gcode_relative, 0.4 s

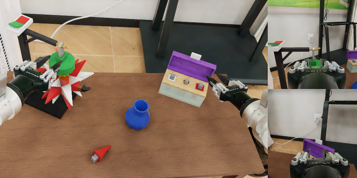R 539 -245 470, 92 18 -34, 20 -98 0, 36. L 538 249 540, 84 -47 -26, -49 -87 0, 35. Camera 3 199 1130, 58 -21 -79, -13 -98 16

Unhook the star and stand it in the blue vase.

T1 G91 G1 X-42.7 Y-11.8 Z12.0 A0.1 B0.0 C6.7 S36.0
T2 G91 G1 X24.1 Y-11.9 Z-2.5 A0.0 B0.1 C0.0 S36.0
